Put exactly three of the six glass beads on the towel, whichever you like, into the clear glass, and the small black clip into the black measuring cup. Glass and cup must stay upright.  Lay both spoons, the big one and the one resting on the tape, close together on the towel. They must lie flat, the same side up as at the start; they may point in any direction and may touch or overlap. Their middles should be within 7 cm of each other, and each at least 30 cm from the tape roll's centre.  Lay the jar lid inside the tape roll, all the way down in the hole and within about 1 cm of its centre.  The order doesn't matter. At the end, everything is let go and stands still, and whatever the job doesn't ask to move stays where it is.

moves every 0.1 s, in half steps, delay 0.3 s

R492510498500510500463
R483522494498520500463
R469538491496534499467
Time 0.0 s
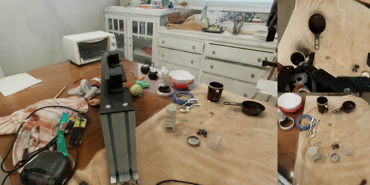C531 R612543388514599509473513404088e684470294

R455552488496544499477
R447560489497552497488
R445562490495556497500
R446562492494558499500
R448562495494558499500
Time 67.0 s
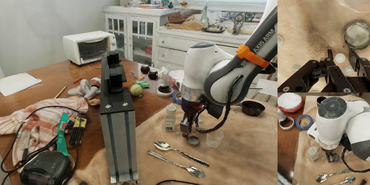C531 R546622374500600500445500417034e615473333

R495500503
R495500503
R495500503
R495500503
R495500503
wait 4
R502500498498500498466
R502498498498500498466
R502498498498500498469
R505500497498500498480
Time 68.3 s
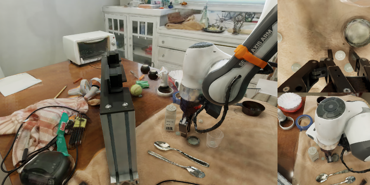C531 R545622375499600500445500417032e614473334

R505500497498500498483
R505500497498500498483
R505500497498500498483
R505500497
R505500497
R505500497
R505500497
R505470497
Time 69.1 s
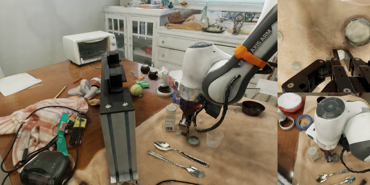C531 R545622375499600500444500417017e614473334

R505442497
R515398489
R527360481
R548370466
R572396450
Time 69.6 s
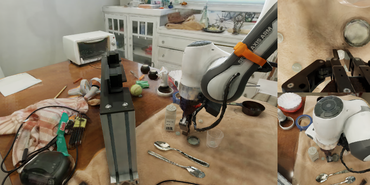C531 R545620375501600499444500417017e616472333

R587432441
R579460446
R570482452
R558494459506502501490
R551500464506502501490
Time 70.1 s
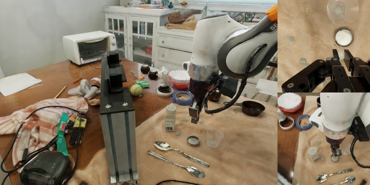C531 R552602370501600497445498417017e632465325

R541502470507502504490
R534500477507502506490
R527500481509502506490
R522498484509502506490
R518498485509502506490
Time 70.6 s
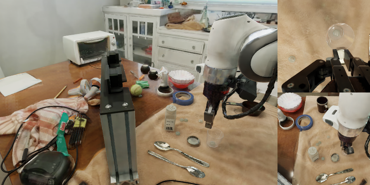C531 R561602363503600496445498416017e640462321

R518498485507502506490
R515498487507502506490
R510496490507502506490
R506494493508502508490
R503494495508502508490
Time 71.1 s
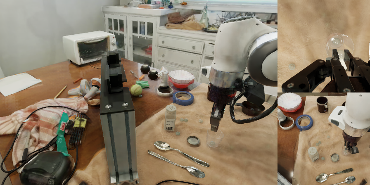C531 R565604360503600496445499416017e642462320

R501494496508502508490
R501494496507502506490
R501492496507502506490
R500492498507502506490
R500492498507502506490
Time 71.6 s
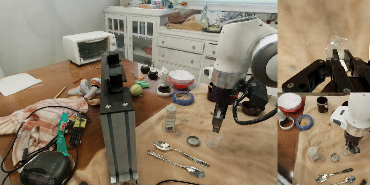C531 R566604360503600497445499416017e643462319

R501494496507502506490
R501494496507502506490
R501494496507502506490
R501494496507502506490
R501494496507502506490
R501494496507502506490
R502494498505502503490
R502496500
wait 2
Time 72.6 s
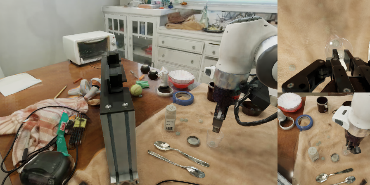C531 R566603359501600499445500417017e645462318

hold
hold
R497512503
R497522503
R497528503
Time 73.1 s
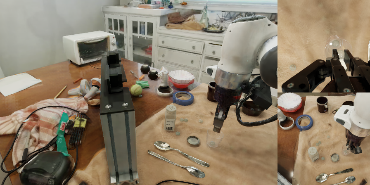C531 R566603359500600500445500417017e646462318

R497532503
R497532503
R497530503
R497524503
R497518505
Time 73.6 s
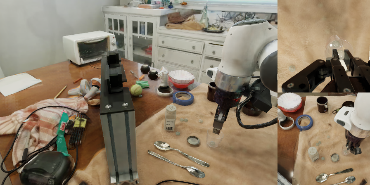C531 R566605359499600501444500417017e644462319

R497512505
R497508505
R497508505498500500514
R497506505498500500506
R497506505498500500506
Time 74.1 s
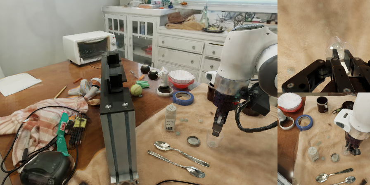C531 R566607359500600500445500417017e642462320

R497506505
R497482505
R497456505
R497444532498506500500
R502438558498512498500
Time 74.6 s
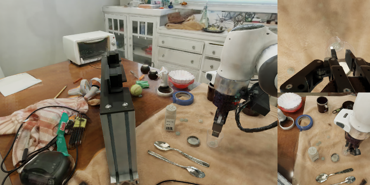C531 R566607359500600500445500417022e642462319

R505446569498514498500
R508464584497518495500
R509482592497520495500
R507492598497520493500
R507510602495520493511
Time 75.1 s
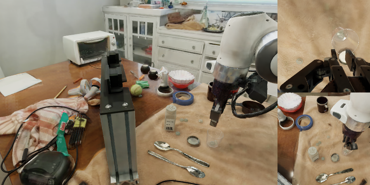C531 R565600366498600501440500420022e646462319

R503526601495520493511
R502534595495518493508
R498532573495512493500
R492540554495508495500
R490544537497506497500
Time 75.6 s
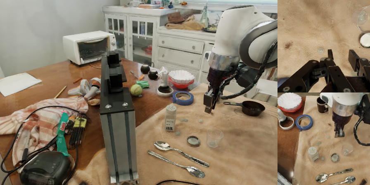C531 R567598382497600502430499429034e643462322

R490546528
R493544525
R493538523
R493532523
R493526523496502499500
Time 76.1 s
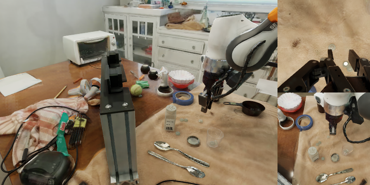C531 R567605389500600501426501433034e636464328

R493526523
R495526523
R495524521
R496518520
R494514517
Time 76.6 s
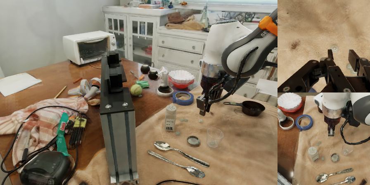C531 R567609390500600501425501434034e632466331

R495510515
R495508513
R495508513
R495508513
R495508513
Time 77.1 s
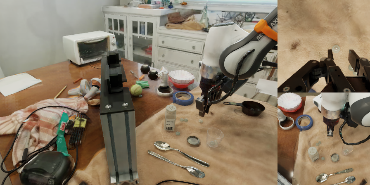C531 R567611391500600501425501434034e630466332

R495508513
R495508513
R497506512
R498506510
R499502504
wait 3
